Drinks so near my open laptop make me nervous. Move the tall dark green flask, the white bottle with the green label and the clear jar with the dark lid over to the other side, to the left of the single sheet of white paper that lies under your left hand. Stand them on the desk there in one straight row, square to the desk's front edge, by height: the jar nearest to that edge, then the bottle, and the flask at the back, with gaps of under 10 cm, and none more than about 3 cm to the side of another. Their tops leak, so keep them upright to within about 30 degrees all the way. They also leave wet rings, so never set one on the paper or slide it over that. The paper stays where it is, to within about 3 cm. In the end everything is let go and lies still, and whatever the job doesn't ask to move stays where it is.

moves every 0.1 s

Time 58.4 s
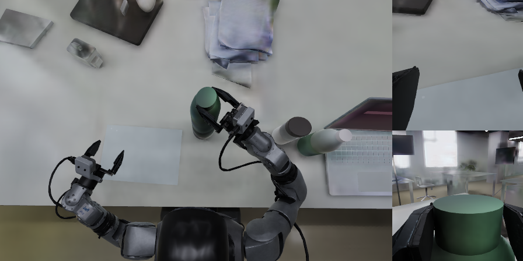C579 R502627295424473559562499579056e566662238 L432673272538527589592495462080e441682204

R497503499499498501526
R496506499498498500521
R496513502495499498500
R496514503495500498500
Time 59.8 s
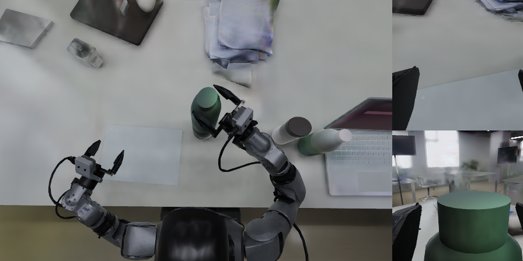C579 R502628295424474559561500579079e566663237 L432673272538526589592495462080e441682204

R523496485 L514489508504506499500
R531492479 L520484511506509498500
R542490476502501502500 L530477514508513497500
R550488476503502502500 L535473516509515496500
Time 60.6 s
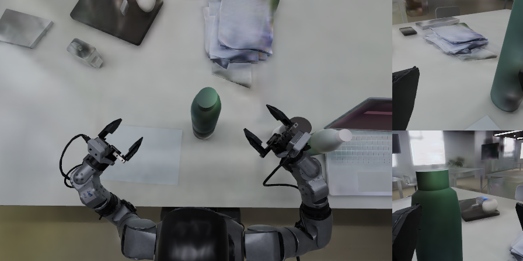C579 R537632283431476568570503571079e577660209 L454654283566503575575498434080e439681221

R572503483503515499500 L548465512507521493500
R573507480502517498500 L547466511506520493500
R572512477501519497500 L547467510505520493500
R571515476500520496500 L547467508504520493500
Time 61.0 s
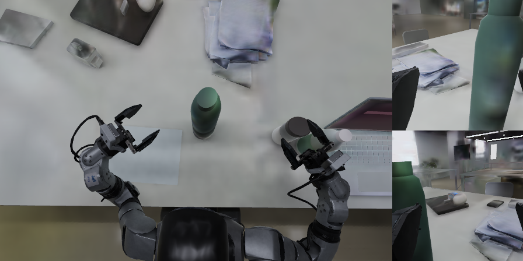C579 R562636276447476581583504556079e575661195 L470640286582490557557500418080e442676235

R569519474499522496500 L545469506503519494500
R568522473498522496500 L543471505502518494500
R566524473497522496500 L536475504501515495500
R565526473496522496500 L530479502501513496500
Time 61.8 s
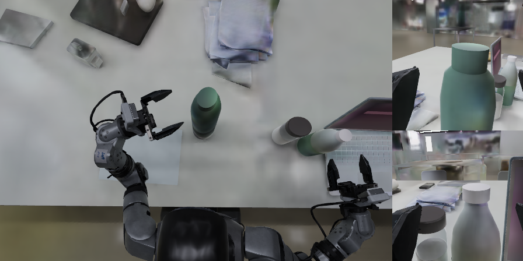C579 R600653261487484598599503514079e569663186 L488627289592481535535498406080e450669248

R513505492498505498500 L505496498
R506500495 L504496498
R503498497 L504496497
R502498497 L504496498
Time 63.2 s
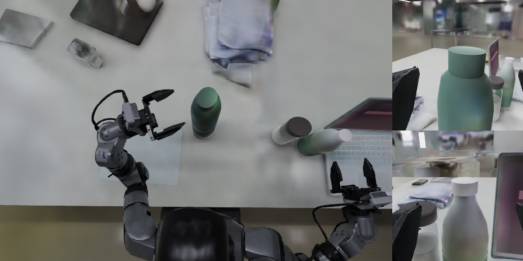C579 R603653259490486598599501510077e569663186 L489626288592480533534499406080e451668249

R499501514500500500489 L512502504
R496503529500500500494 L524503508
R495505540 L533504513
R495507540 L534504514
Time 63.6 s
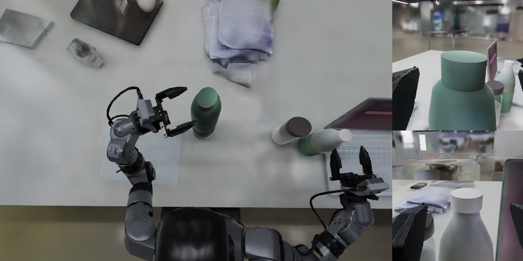C579 R601652269489484598599500511069e572664191 L498627290593479531532499405080e456669250

R497508536 L530504514
R497508527498500501483 L522502511500498502488
R498506521498500500483 L517502509500499502488
R499506512498500500460 L509501505500499501460
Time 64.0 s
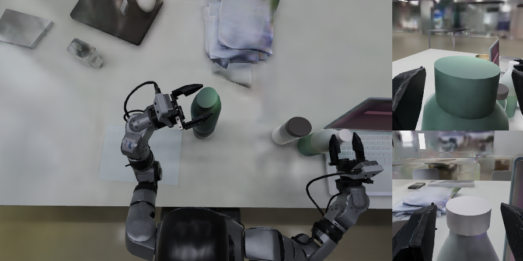C579 R601653278490485598599500510046e573665197 L506628293593480532532499405062e461669252

R499504507499500500460 L504501503500499501460
R499503503499500501461 L500500502500499501460
R499503503499500501465 L500500501500499501460
R498502503499500501466 L499500501500499500460
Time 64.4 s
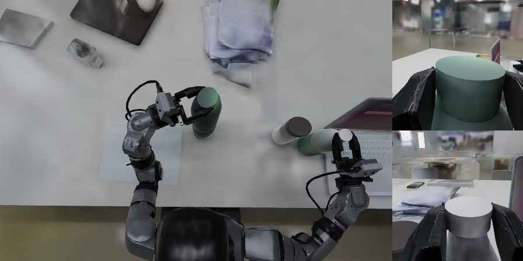C579 R601654279490485598600500510035e574665198 L507628294593481532533499405051e461668252

R498503503499499500466 L499500500500499500460
R498497502 L500493500
R499490501 L499486500
R499482500 L499476500
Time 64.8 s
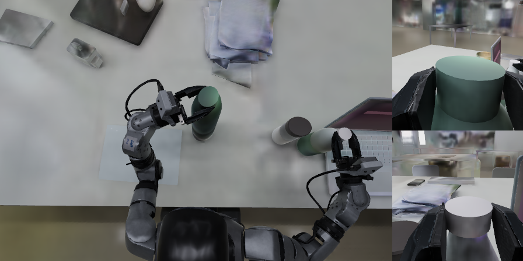C579 R601653279490489599599500511035e574664198 L507627294593484533533497406051e462667253

R500474499 L498468500503500499490
R500475499504500501490 L498474499503500498490
R499478499506500500490 L498485498502500498490
R499484499505500499490 L498493498
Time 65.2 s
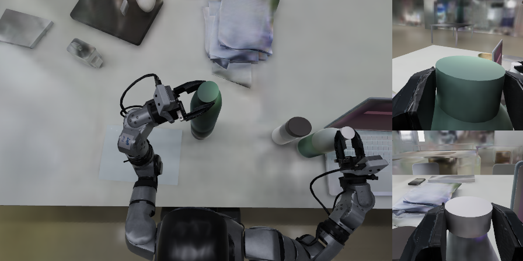C579 R601650279490490599599502510035e575662197 L507622295592484535535496406051e462662256

R500486499505500499490 L499491497504501498490
R500487499505500499490 L499490497504501498490
R500487499505500499490 L499490497504501498490
R500488499504500499490 L499492497503500498490
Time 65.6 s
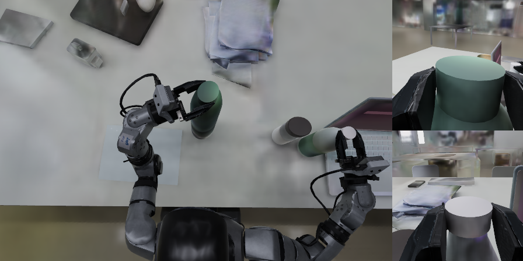C579 R601649279490488599599502510035e575662197 L507620295593483534534497406051e462662256

R499492499503500499490 L499495498
R499495500 L500497499
hold
hold
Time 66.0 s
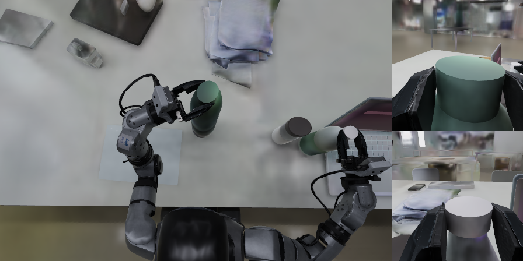C579 R600647279490486599599500510035e576661197 L507619294592481534534498406051e462662256

hold
hold
R498501495500498500490 L494499502500499500490
R496501490500496501490 L489499504501497500490
R489500479500492501490 L474498508501491500490
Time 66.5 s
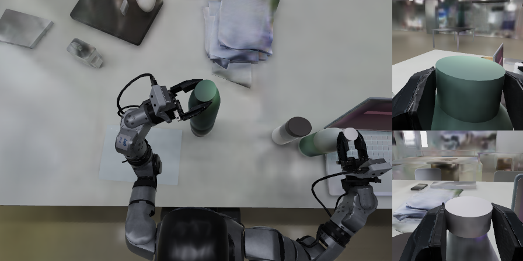C579 R600647277487486598599501513035e575661196 L505619295592481535536499407051e460661256

R482498472500488501490 L463498511500487500490
R468496466500482500490 L448499515499482500490
R458495464500477500490 L439501518498479500490
R446495473500474501490 L432501519499477500490
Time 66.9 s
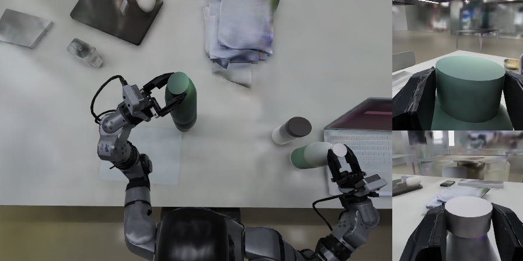C579 R588646266466487593594500534035e573660188 L487618300582481553554500416051e453661254

R440496484500474501490 L430500518499476500490
R435498498500475501490 L429500515499476499490
R435503508499477502490 L428500513499476499490
R435505517498479502490 L427501511499475500490
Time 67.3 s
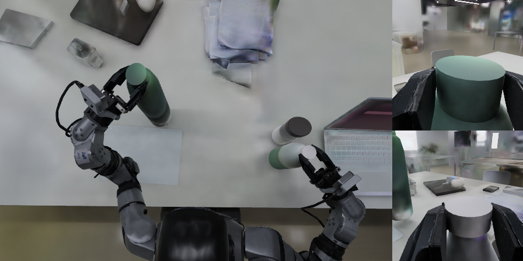C579 R565643266440485578579498561035e573660189 L463617306564481574576499435051e444660251

R436505521497481502490 L426501509499475500490
R438507524497482502490 L426501506500475500490
R440509525496484502490 L425502504500475500490
R442510526496486501490 L424502501500474501490
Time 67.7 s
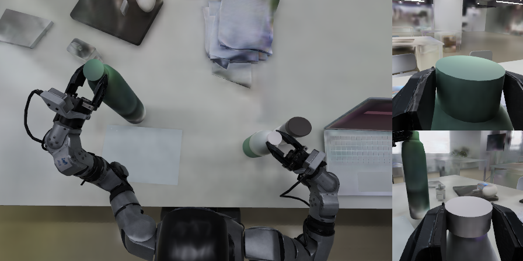C579 R543642275424483563564498577035e575663200 L438617308540480589591499459051e437659247

R443513527495488500490 L424501499499474501490
R443513527495489499490 L424501497499475501490
R443514526495490499490 L425501495499475501490
R444516525495491499490 L425503493499475501490
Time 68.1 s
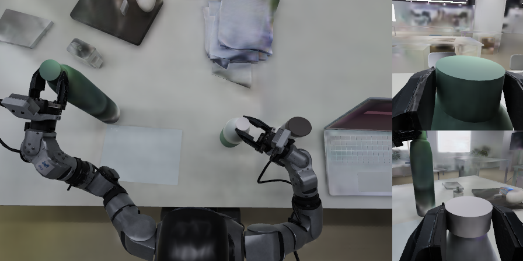C579 R523642284416484552552498585035e574665217 L413617309513481597599498486051e432656243

R444517525496492499490 L426504491499474501490
R450518522497494498490 L434506490499477502490
R455519519497495498490 L443507490499480502490
R466522514497496498490 L458509490500485503490
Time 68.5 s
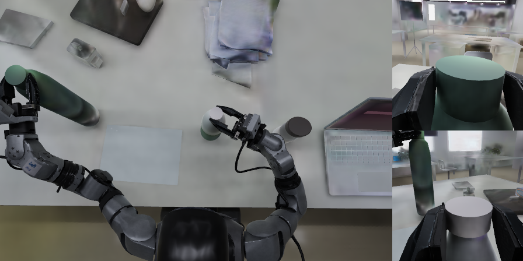C579 R507646291412485546546501589035e567668229 L392621307488482598599497511051e429654241

R473521511498497498490 L468512491500488503490
R482520506 L480512492500492504490
R487517503 L488513494499495503490
R491513500 L494509495499497503490
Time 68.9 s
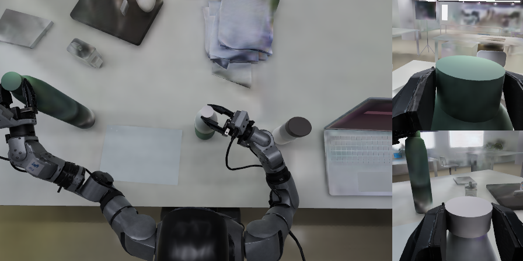C579 R503653294412487545546502589035e564670232 L386627306481481596598497518051e429656240

R493511499 L496505495500498503490
R494507498 L497503495499498503490
R494506498 L497503496498498503490
R494506498500498499540 L497503497497499502530
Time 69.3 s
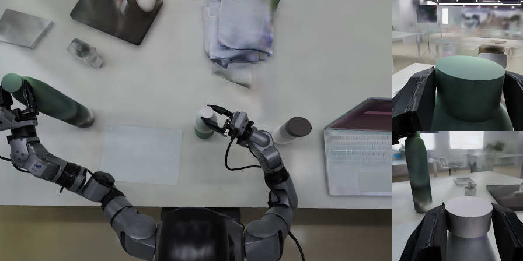C579 R503653294412485545546500589038e563671231 L386627306481479596598498519053e430657240

R494506499499498499540 L497503497497499502530
R493507499499498499539 L497504498497499501524
R493508499498498498518 L498507499496499500506
R495506499 L498507499496499500500
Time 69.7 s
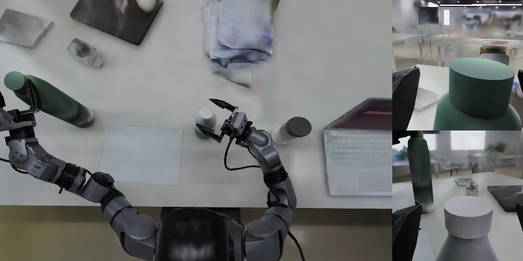C579 R502654294411485544544501590079e562671231 L385627305480479596598499520079e429657240

R497504499 L499505500
R498502500 L500503501
hold
hold
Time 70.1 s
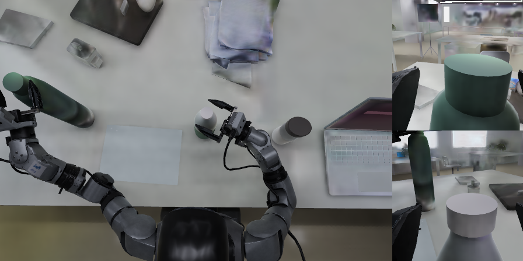C579 R501655294411486543544501590079e562671232 L385628305480481596598500520079e429657239

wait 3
R505499498 L501500496
R509499496 L503500493
R520498491 L506497486
R528495487 L509497481
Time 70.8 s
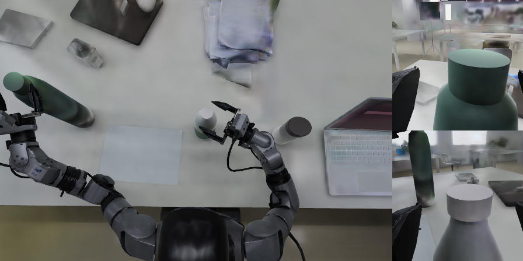C579 R505656292411488544544500590079e565671229 L386628302479483596598501521079e429659237

R539492483500502502500 L516496472502503499500
R547488481501504502500 L522494466503506499500
R555487482501507501500 L534496470503513499500
R559487484501509500500 L544500478502519499500
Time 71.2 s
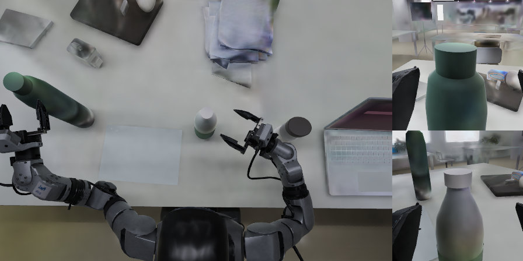C579 R522656286414491549550502587079e572667217 L394628292488482598599501512079e430665233

R561488485501512499500 L558507490501527498500
R562490486501514499500 L567512497501531498500
R562492486500515498500 L572516502500533499500
R564494486500517497500 L574518504500532500500
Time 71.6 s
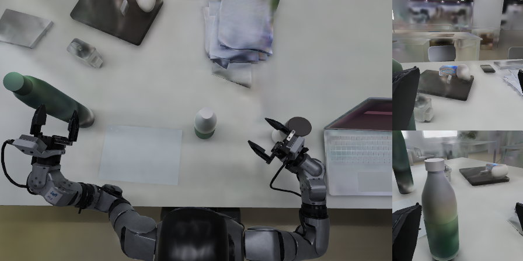C579 R543656280423495563563503577079e576662204 L417632291523482596597500477079e433671231

R565499484499518496500 L576520504499532500500
R565502483499519496500 L577521503498532500500
R563510483497520495500 L577521501497531501500
R562517483495521495500 L578521499497531502500
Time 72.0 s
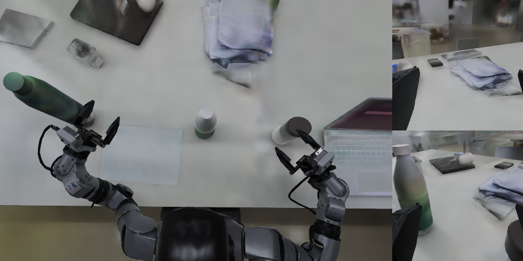C579 R564659274439501579579503561079e576659194 L443640291556485581582499443079e438676231

R555526485493519493500 L578521496497530503500
R550531487493518493500 L577521495497530503500
R540531489493516494500 L575520493497530504500
R533530490493514495500 L574520491497529504500
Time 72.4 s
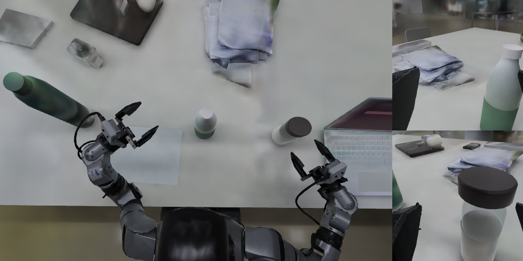C579 R579669270455510589589502545079e574660190 L470648289582493557557499418079e444679232

R523523492494509496500 L565516491498525503500
R517519494495507497500 L556514492498521503500
R510511495496504498500 L539509495499515502500
R506505496498502499500 L527506497500511501500
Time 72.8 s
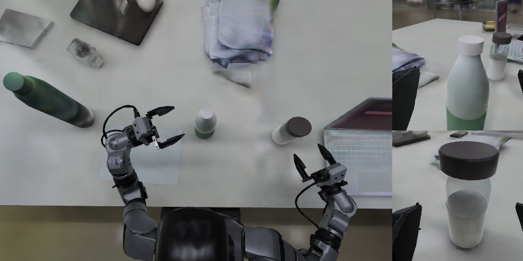C579 R584675269462515591592502539079e573661190 L488653286593498535535500406079e448680235

R504502497 L513502499500506499500
R504501497 L506500500
R503501497 L501498501
R503501497 L500497501
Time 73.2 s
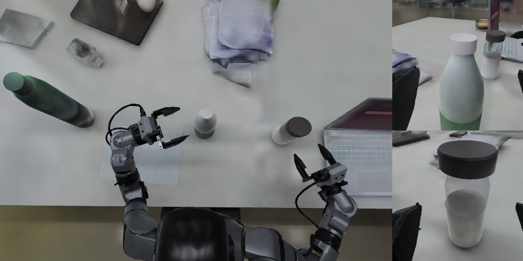C579 R584675269462515591592502538079e573661190 L490654286595499532532499405079e448680235

R503500498 L500497501
R503500498 L500496501
R502499499 L499497501
R502499500 L499498501
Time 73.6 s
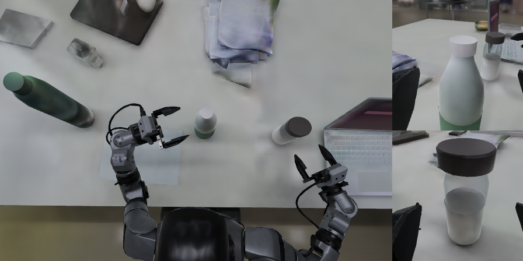C579 R584675269462516591593502538079e573660189 L490653286595497532532499405079e449680235

R501499500
hold
hold
hold
hold
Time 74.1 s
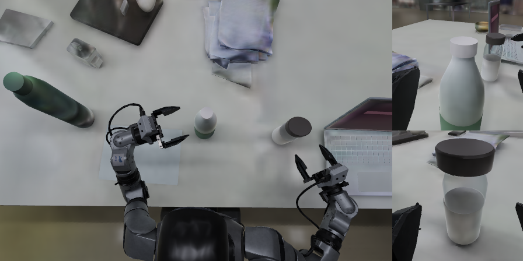C579 R585675269463516591593502538079e573660190 L490653286595497532532499405079e449680236

R498502504 L506500502500499500488
R496504508 L512501505500499501488
R492510518499500499500 L526502510500500501494
R489515526 L536503513
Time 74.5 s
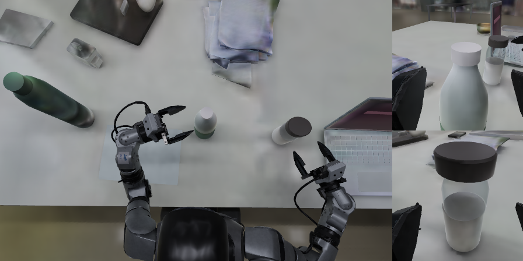C579 R583676273463515592593501538079e573662192 L496653288594496532532500405068e452680237

R486517532 L537505514
R485517533 L533505512
R486514529 L526504509500500502484
R488511524 L520503506500500501484
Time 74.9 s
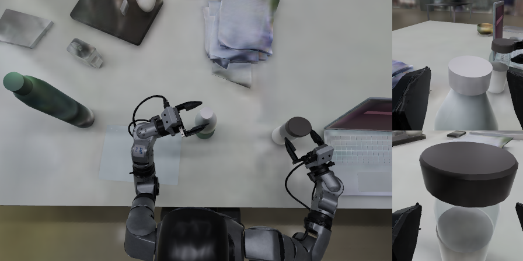C579 R579679284463515592593501537079e574665200 L506654292594497533533499405057e458679240

R491509517 L512502503500500501491
R493506514 L506501500
R495505508498500499460 L503500499500500501460
R496504504499500499460 L503500499500501501460
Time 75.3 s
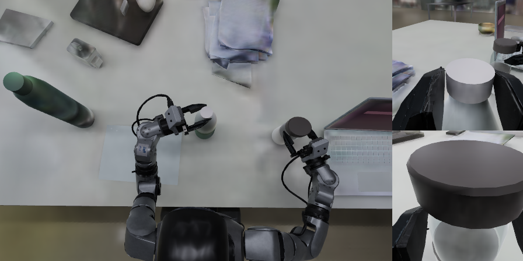C579 R578680288463517592593501537066e574666203 L508654293594497533533499406036e459679241

R497502502499499499460 L503500499500501501463
R497502502499499499460 L502500499500501500466
R497502502499499499460 L501500499500500500466
R497502502 L501500499500500500466
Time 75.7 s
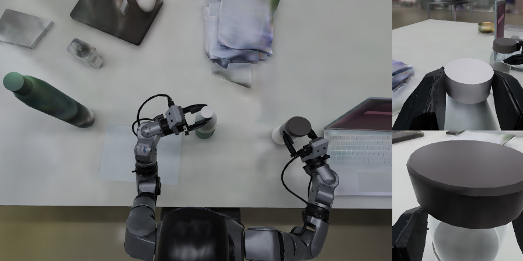C579 R577680288463517591593501537066e574665203 L508654293594498533533499406035e459679241

R497493501 L501494499
R498482500 L501488499
R498468500 L500480499
R500455501503500502490 L499472499
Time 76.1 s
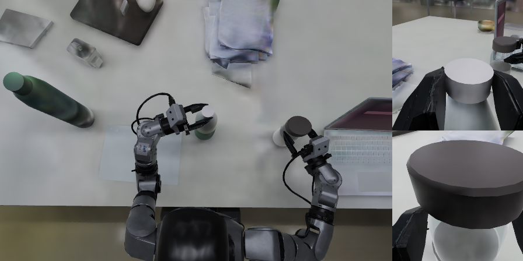C579 R577677288463523590593501537066e576663202 L509651293594500533533498406035e459678243

R499461503505500502490 L499477499
R499476502505500502490 L499487499
R500487502504500502490 L499494499
R500488502504500501490 L499493499
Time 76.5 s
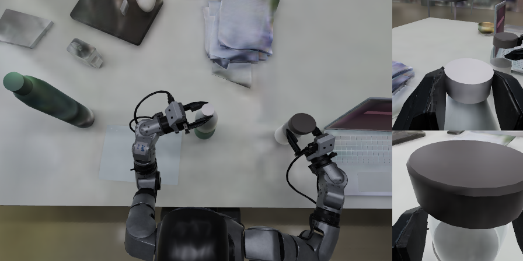C579 R577672288463521590593502537066e577660202 L509649293594500533533498406035e460676245

R500489502504500501490 L499493499503501498490
R500489502504500501490 L499493499503501499490
R500490501504500500490 L499494499
R500493501 L500497500
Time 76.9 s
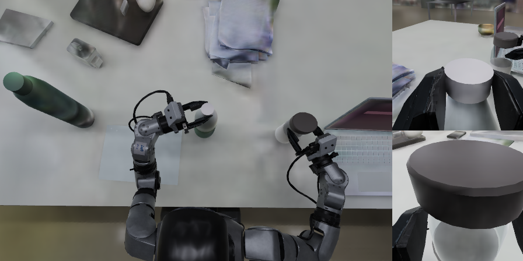C579 R577669288463519591593501537066e577660202 L508647293594499533533499406035e459675245

R500496501
hold
hold
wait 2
R496500500499498501490 L494499501499498499490
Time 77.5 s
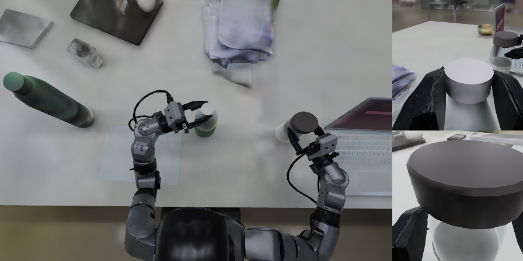C579 R577669288463518591593500537066e577660202 L508647293594498533533500406035e459675245

R491500501499496501490 L487499501499497499490
R481500503499493501490 L472499503499492499490
R472501504499491500490 L461500505499489500490
R460500505499487500490 L446499505499485500490
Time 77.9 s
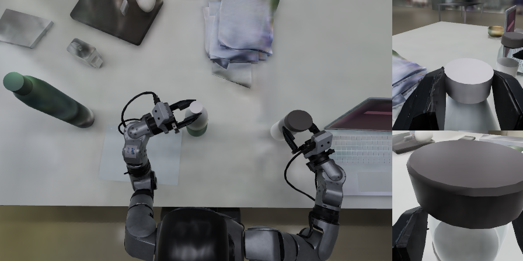C579 R571668290456517588590501544066e577660204 L498646295591498542542499409035e455676244

R453499506499484500490 L437498505499483500490
R446499507499482500490 L430498503499481500490
R443501506498481500490 L429498502499480499490
R441503504498480500490 L428499499500479499490
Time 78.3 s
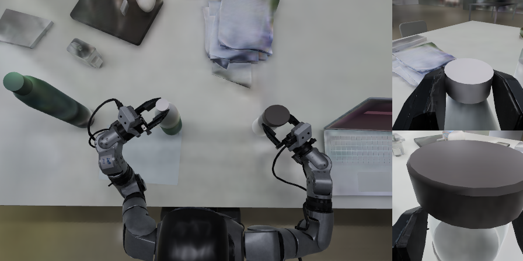C579 R553665293439515577578500562066e577661211 L474645296579498561561499421035e446676239

R441505502497480499490 L428499496500478499490
R440507501498481499490 L427500492499477500490
R440508500498482499490 L427499490500477500490
R441509498498482498490 L427501487499476500490
